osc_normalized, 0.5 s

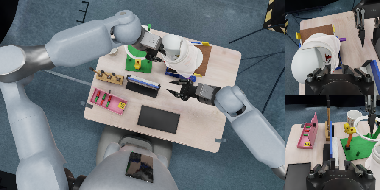R 384 -64 223, 6 66 -75, 100 -7 1, 33. L 497 -1 259, 1 -50 -86, -98 16 -10, 28. Camera 273 36 1138, 4 1 -100, 26 -97 0

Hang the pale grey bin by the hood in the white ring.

[-0.003, -0.018, -0.010, 0.012, 0.003, -0.027, 0.34, -0.005, -0.023, 0.025, 0.011, 0.039, 0.070, 0.45]
